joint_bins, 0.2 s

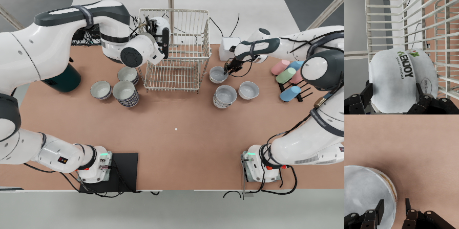R joints -2 31 10 -109 12 141 -4, 621 -407 62, -1 20 -98, 2 -98 -20, 39. L joints -22 2 -18 -115 86 154 -9, 592 104 430, 88 -15 -45, -45 8 -89, 73. Camera -55 18 936, 36 1 -93, -1 -100 -2

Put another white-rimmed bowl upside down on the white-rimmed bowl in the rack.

128 128 128 128 128 128 128 102 128 129 128 129 128 128 128 112
